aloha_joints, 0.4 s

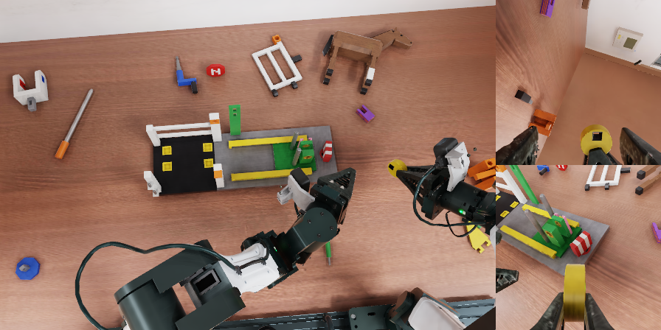R joints -37 72 40 -39 -59 -52, 269 -268 170, 64 59 -50, 54 -80 -25, 11. L joints -63 108 43 49 -19 -108, 268 -159 146, 70 -67 -25, 34 1 94, 49. Camera 49 61 910, 33 -4 -94, -8 -100 1
[-1.108, 1.878, 0.755, 0.863, -0.328, -1.890, 0.51, -0.650, 1.250, 0.692, -0.688, -1.030, -0.904, 0.12]

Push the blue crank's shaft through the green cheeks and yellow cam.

[-1.024, 1.875, 0.894, 0.622, -0.327, -1.709, 0.74, -0.899, 1.112, 0.778, -0.905, -0.982, -1.021, 0.00]
